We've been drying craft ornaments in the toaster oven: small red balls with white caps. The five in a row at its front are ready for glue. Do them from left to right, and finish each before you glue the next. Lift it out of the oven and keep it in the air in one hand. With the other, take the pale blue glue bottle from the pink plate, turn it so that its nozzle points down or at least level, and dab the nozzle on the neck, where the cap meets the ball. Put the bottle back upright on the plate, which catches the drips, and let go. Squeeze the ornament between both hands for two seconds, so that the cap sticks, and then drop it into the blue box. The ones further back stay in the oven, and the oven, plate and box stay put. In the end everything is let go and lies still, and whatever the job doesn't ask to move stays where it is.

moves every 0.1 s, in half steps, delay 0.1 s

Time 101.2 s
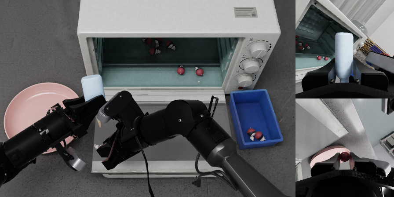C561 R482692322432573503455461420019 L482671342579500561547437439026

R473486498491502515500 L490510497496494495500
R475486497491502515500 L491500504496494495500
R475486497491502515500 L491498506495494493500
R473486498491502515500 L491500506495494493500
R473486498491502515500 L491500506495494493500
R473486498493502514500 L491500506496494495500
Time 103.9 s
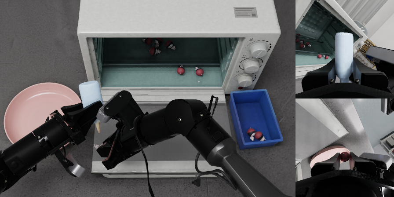C561 R482692322432573502455461420019 L481673340578498562547435440026

R475486497493502514500
R475486497493502514500
R475486497493502516500
R475486497493502516500
R476486499493502514500
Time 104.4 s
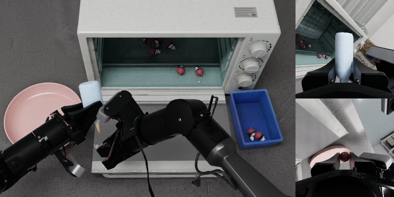C561 R482692322432573502456461419019 L481673340578498563547435440026

R475486497491504515500
R475486497491504515500
R475486497491504515500
R475486497491504515500
R475486497491504515500
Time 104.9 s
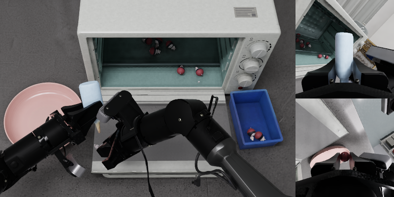C561 R482692322432573502456461420019 L481673340578498563547435440026

R475486497491504515500
R473486498493502514500
R475486497493502514500 L501510493
R476488499493502514500 L503522486
R476488499493502514500 L505534481
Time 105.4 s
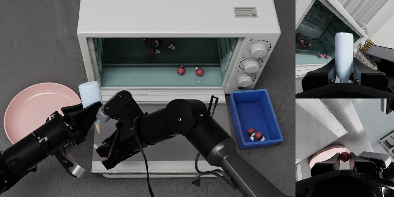C561 R482692322431572502456460420019 L481675340577499563547434442026

R478488500495502513500 L509536475
R478488500495502513500 L510530477
R478490500494502511500 L509522479504504500500
R480490499494502511500 L508512484506504500500
R481488501495502513500 L508510484506504500500
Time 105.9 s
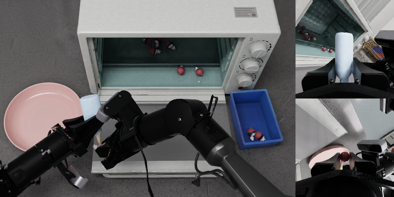C561 R482692322431572501456459420019 L481682337576500564548434443026

R481486501496502512500 L509508485504506500500
R481486501496504512500 L510508487503506501500
R479486502496504512500 L510506487503506503500
R479486502496504512500 L510506487503506503500
R480486504496504512500 L510504487503506503500
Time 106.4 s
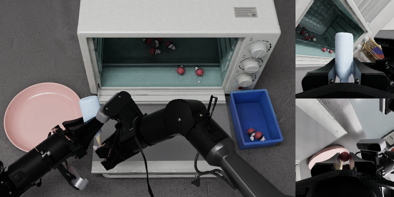C561 R482692321431572501456459420019 L481682337576498565548434442026

R480486504496504512500 L510504487503506501500
R480486504496504512500 L510504487503506501500
R480484504496504512500 L510502487503506501500
R480486504496504512500 L511502489503506503500
R482486503496504512500 L513502488503506503500
R482486503496504512500 L513502488503506503500
R482486503496504512500 L512502487503506503500
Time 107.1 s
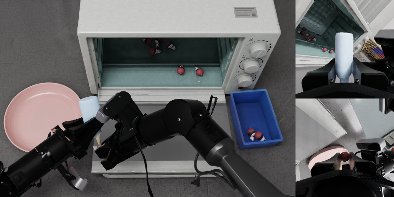C561 R481692322431572501456458420019 L480682337576498565548434442026

R482486503496502510500 L512504487503506503500
R482486503497502510500 L512504487502508504500
R484486502497502510500 L513502488501508502500
R484484502497502510500 L513502488501508502500
R484484502497502510500 L513502488503508501500
R484484502498502512500 L513502488503508501500
R484484502498502512500 L512502487503508503500
R484484502497502510500 L512502487503508503500
R484484502497502510500 L512502487503508503500
R484484502497504510500 L512502487503508503500
R484484502497502510500 L513502488503508503500
R484484502498502512500 L513502488503506501500
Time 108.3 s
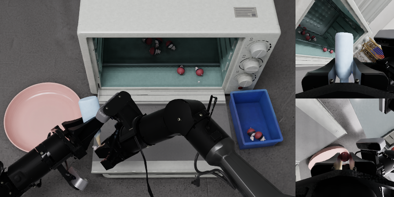C561 R481692321430572500456458421019 L480683337576498565548434442026

R482484503498504512500 L511500489
R482484503498504512500 L511500489
R484484504498504512500 L511502489
R483484505498504512500 L511502489
R483484505498504512500 L511500491
R483484505498504512500 L511500491
R483484505498504512500 L509488496
R483484505498504512500 L510476503
R484484504499502509500 L506466504
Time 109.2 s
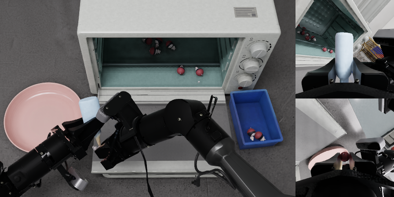C561 R481692322430571501456457421019 L480682337576498565548434442026

R487490499499500507500 L506460504501504502500
R489494494 L507466497
R491496493 L509470494
R493498492 L510472492505504496500
R493500492 L510472494505504496500
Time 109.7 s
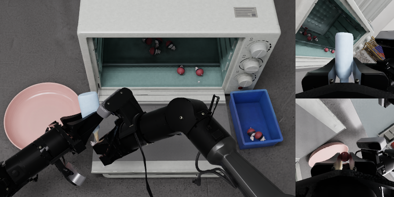C561 R480691323427569502456455422019 L480681339576502565550434443026

R493500492 L509482490505504496500
R493500492 L508490484505504496500
R493500492 L510496481505506496500
R493500492 L509504479505506496500
R493496494 L509504479505506496500
R495494498 L511504480503504497500
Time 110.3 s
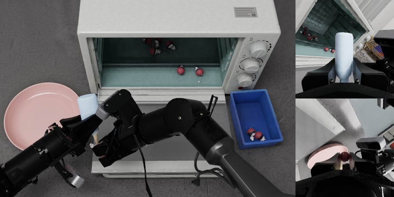C561 R480691322428569500456455422019 L479682338576501565550435443026

R496492502 L513502484
R496492502 L514502486
R499490503 L514500488501506497500
R499490503 L514500488501506497500
R499490503 L514500488501506497500
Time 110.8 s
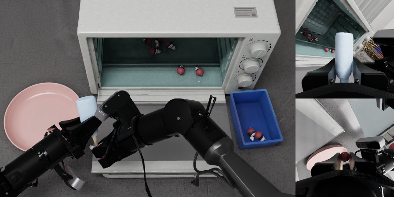C561 R479692322428569500457455422019 L479682337576500566550435442026

R499490503 L514500488499506498500
R499490503 L514500488499506498500
R499490503 L514500488499506498500
R499490503 L514500488499506498500
R499490503 L514500488499506498500
R499492503 L515486494499506498500
R499492503 L515476500501506497500
R499494503 L513458510500504496500
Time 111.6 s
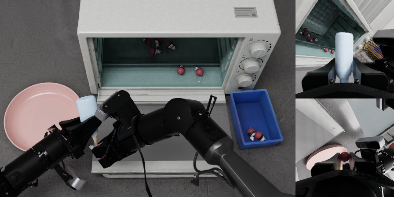C561 R480692322428569500457455422019 L479682337576499566549435443026

R497496499 L513446516502504495500
R496502495 L511442517504504494500
R497508493 L509440516505502491500
R497514486 L508448510507502491500
R495520483496496495500 L506456504507502491500
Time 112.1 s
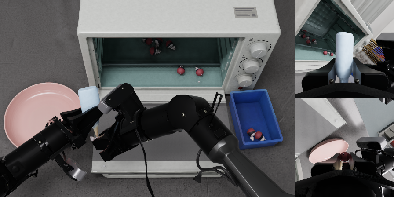C561 R480688325426567504456456422019 L480678341576501565549434444026

R495524478493494494500 L506460500508502493500
R495526478493494494500 L506460500508502493500
R495526478493494494500 L506460500508502493500
R495526478493494494500 L506462500508502493500
R495526478493494494500 L506462500508502493500
R495526478493494494500 L506460500508502493500
R495524478493494494500 L506460500508502493500
R496524480493494494500 L498468496508502493500
R496524480493494494500 L489474494508502493500
R496524480493494494500 L481478490508502493500
R497524482493496494500 L476484488506502493500
R501522487493496494500 L480484493507500495500
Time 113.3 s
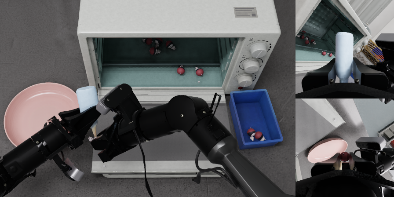C561 R479688324426567504457456421019 L479678340577499564547433442026

R505518491494498496500 L485480500505498496500
R509516496496500495500 L488476503505498496500
R510516498 L489476505505496496500
R510514498 L489476505507496497500
R510514498 L489476505507496497500
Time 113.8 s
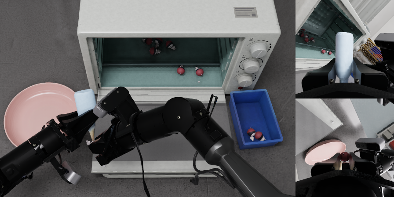C561 R478689322426567502458456421019 L478678338578498563546433442026

R511512500 L489476505507496497500
R512512502 L488478507506494498500
R512512502 L488480507506494498500
R512512502 L488480507506494498500
R512512502 L488482507506494498500
R512512502 L488482507506494498500
R512512502 L488482507506494498500
R510510503 L486482508506494498500
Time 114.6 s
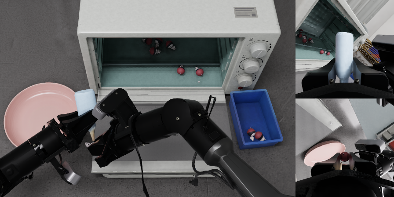C561 R478689322426568501458456421019 L479678338578497562545433441026

R510508503 L486482508504494498500
R508506503 L488484507504494498500
R509504505 L489484509504494498500
R509502505 L487486510504494498500
R507502506 L487488510504494498500
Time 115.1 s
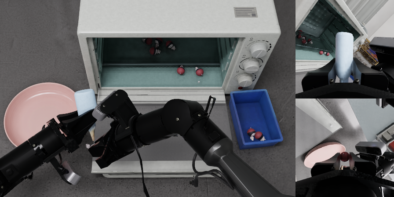C561 R478690321427568501458455421019 L479677338578497562545433441026

R507502506 L487488510504494498500
R507502506 L487488510504494498500
R509502505 L489486509504494498500
R507502506 L489488509504494498500
R507502506 L490488508
R507502506 L490490506
R507502506 L491490506
R507502506 L491490506
R507502506 L491490506
R506502504 L491490506
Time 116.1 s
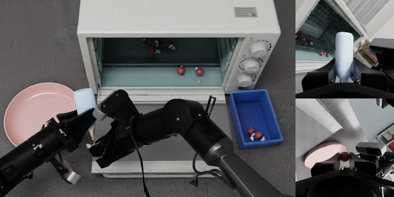C561 R478690322427568501457455421019 L478677338578496563545433441026

L491490506
L491490506
L493492505
L495494504
L497496503
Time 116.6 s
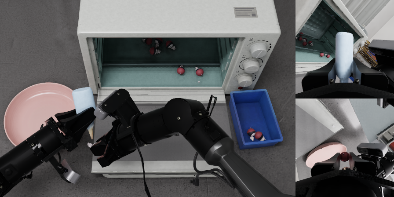C561 R479690322427568501457455421019 L478676338577496564545433441026

L497496503
L497498503
L499498503
L499496503
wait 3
L505506496
L511516489
L509526485
L510532483
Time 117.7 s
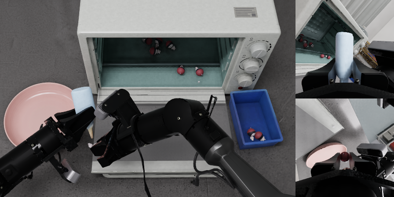C561 R479690322427569501457455422019 L478677338576495565546434441026

L507530484
L507526486
L507522491
L506518493
L507518495
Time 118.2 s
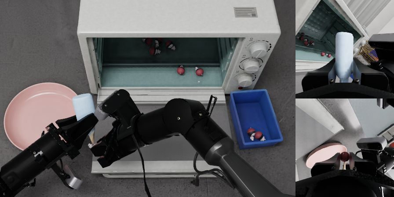C561 R479691322427569501457455422019 L478679336576494565547435440026

L507518495496504500500
L507518495496504500500
L507518495496504500500
L507518495496504502500
L507518495
L507518495
L507518495
L507518495
L505516496
